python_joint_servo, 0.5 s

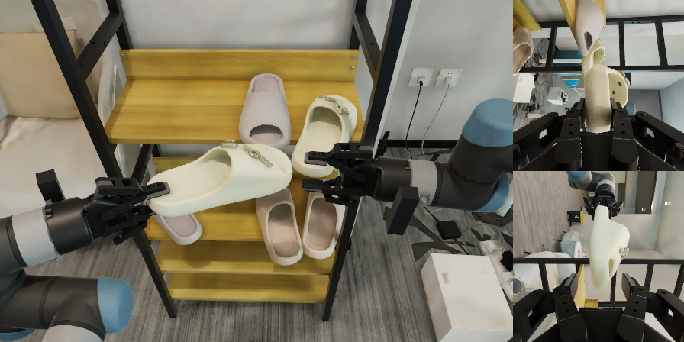R joints -201 -58 29 29 -14 -270, 609 -81 920, 11 99 0, 0 0 100, 56. L joints -181 -90 96 -175 -149 -80, 537 166 930, 50 -86 -10, 5 -9 100, 28. Camera 151 -9 1401, 69 3 -72, 4 -100 -1
right.servo_j([-3.501, -1.004, 0.508, 0.505, -0.249, -4.720])
right.gripper.move(0.056)
left.servo_j([-3.152, -1.565, 1.670, -3.056, -2.598, -1.400])
left.gripper.move(0.028)

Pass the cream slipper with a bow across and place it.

right.servo_j([-3.502, -0.887, 0.295, 0.581, -0.350, -4.696])
left.servo_j([-3.147, -1.568, 1.659, -3.017, -2.640, -1.366])
left.gripper.move(0.000)
